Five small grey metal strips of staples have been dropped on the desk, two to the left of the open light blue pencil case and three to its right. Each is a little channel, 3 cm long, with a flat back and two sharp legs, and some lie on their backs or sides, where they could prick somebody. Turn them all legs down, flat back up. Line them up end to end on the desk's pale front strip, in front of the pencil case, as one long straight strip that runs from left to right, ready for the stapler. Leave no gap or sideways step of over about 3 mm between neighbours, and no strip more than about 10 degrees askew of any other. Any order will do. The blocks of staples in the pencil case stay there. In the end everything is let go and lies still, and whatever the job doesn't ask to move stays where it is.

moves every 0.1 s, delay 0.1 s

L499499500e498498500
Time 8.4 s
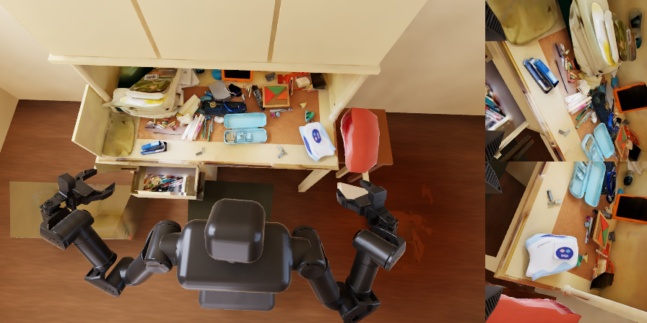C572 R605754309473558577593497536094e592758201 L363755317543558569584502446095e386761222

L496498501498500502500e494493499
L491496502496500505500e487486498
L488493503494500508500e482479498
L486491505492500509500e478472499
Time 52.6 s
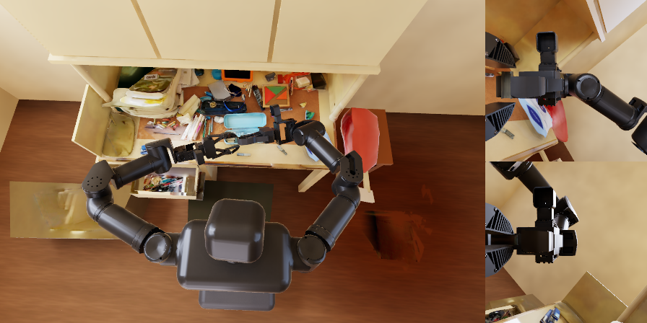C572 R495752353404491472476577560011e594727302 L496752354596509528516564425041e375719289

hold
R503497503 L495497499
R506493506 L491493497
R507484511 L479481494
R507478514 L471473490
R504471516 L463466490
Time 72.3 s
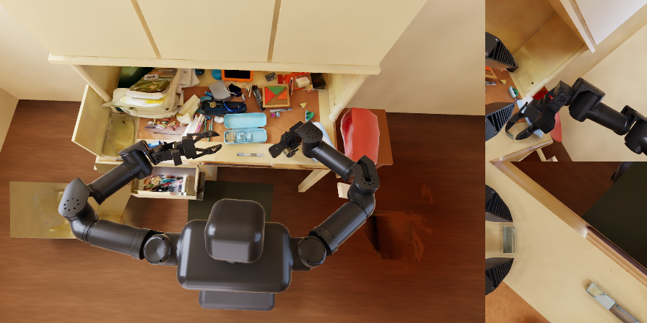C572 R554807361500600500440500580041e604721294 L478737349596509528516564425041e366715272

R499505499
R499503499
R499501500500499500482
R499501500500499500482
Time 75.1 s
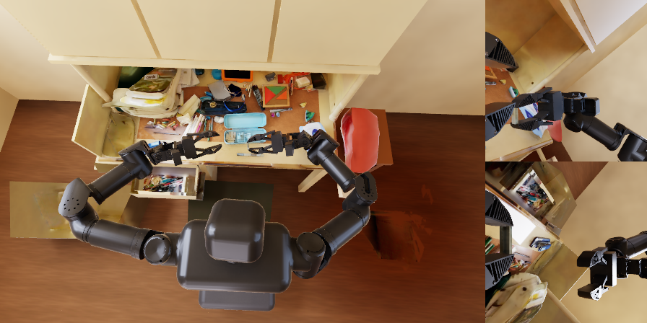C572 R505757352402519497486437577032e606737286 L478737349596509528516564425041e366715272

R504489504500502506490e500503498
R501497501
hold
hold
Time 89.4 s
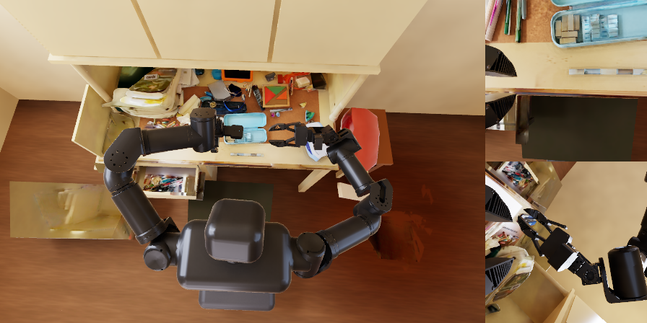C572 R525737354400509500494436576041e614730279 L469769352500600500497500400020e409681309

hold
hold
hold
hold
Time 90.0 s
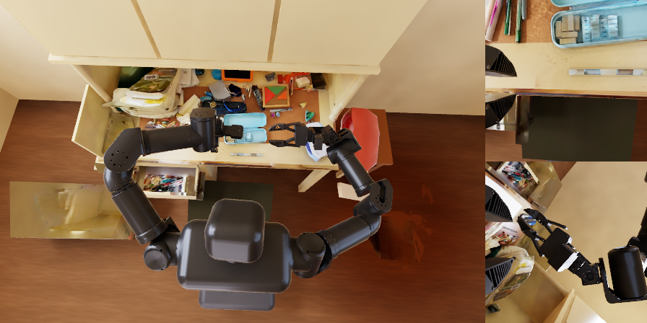C572 R525737354400509500494436576041e614730279 L469769352500600500497500400020e409681309

done
